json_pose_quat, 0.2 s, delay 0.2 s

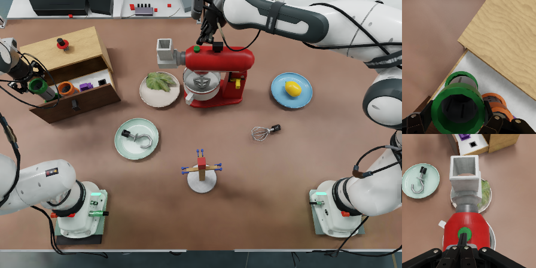R 518 28 362, 0 43 -90, 100 -2 -1, 0. L 465 739 156, 1 1 -100, 83 -56 1, 71. Camera -106 22 1058, 36 1 -93, 0 -100 -1
{"right": {"position": [0.518, 0.028, 0.362], "rotation": [0.155, -0.698, -0.682, -0.154], "gripper": 0.000}, "left": {"position": [0.465, 0.739, 0.156], "rotation": [0.000, -0.882, -0.471, -0.008], "gripper": 0.071}}

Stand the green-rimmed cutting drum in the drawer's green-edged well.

{"right": {"position": [0.518, 0.027, 0.367], "rotation": [0.152, -0.703, -0.678, -0.154]}, "left": {"position": [0.460, 0.737, 0.127], "rotation": [0.004, -0.885, -0.465, -0.001], "gripper": 0.030}}
